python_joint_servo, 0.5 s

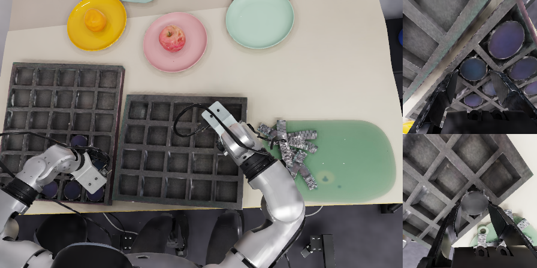R joints -79 -54 55 11 72 80 10, 323 -142 55, 22 20 -95, 65 -76 -1, 48. L joints -70 80 -75 -2 8 -20 -70, 251 219 37, -1 -1 -100, -67 74 0, 57. Camera 147 -203 867, 22 16 -96, 2 -99 -16
right.servo_j([-1.371, -0.942, 0.961, 0.189, 1.256, 1.390, 0.169])
right.gripper.move(0.048)
left.servo_j([-1.227, 1.394, -1.303, -0.034, 0.132, -0.356, -1.218])
left.gripper.move(0.057)

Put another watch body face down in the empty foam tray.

right.servo_j([-1.355, -0.976, 1.040, 0.157, 1.363, 1.312, 0.082])
right.gripper.move(0.037)
left.servo_j([-1.207, 1.381, -1.311, -0.031, 0.157, -0.341, -1.186])
left.gripper.move(0.058)
